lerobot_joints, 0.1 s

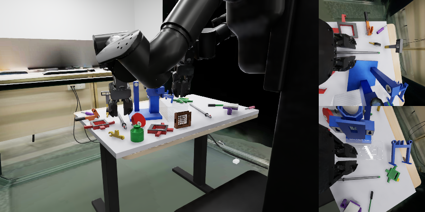R joints 94 -165 -69 -119 -154 -42 -79, 353 37 97, 26 -6 -96, -37 -93 -4, 10. L joints 3 45 8 -119 55 78 3, 407 331 39, 46 -19 -87, -28 -96 6, 28. Camera -407 690 313, 79 -55 -26, -57 -82 0
{"right_j1.pos": 93.7, "right_j2.pos": -164.9, "right_j3.pos": -68.8, "right_j4.pos": -118.7, "right_j5.pos": -154.2, "right_j6.pos": -42.3, "right_j7.pos": -79.1, "right_grip.pos": 12, "left_j1.pos": 3.0, "left_j2.pos": 44.7, "left_j3.pos": 7.9, "left_j4.pos": -119.4, "left_j5.pos": 54.6, "left_j6.pos": 78.1, "left_j7.pos": 3.2, "left_grip.pos": 34}

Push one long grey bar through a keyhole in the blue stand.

{"right_j1.pos": 93.7, "right_j2.pos": -164.9, "right_j3.pos": -68.8, "right_j4.pos": -118.7, "right_j5.pos": -154.2, "right_j6.pos": -42.3, "right_j7.pos": -79.1, "right_grip.pos": 13, "left_j1.pos": 2.2, "left_j2.pos": 45.9, "left_j3.pos": 4.8, "left_j4.pos": -117.1, "left_j5.pos": 55.2, "left_j6.pos": 75.0, "left_j7.pos": 4.0, "left_grip.pos": 34}
